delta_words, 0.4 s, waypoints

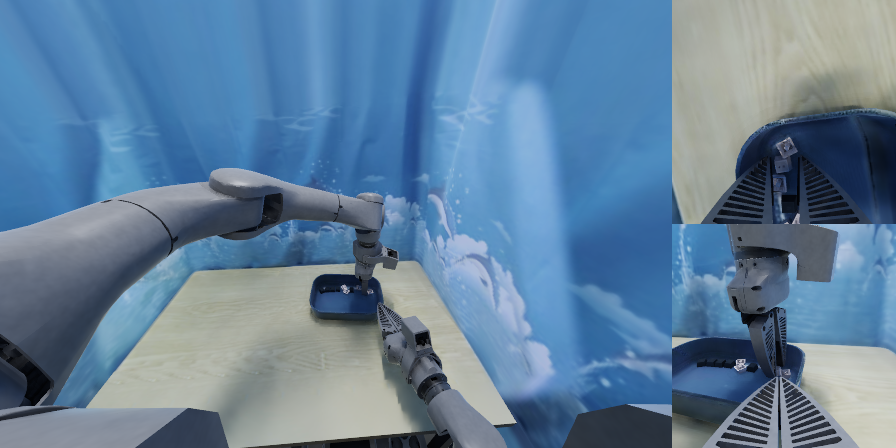R 135 540 390, -22 26 94, 97 0 23, 0. L 102 579 501, 4 99 12, -20 13 -97, 29. Base. Camera 602, -1 51 86, 100 1 0

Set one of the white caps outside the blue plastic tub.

R right 0 tipaway 0 L left 1 down 3 tipnear 1 close 5 B500500500
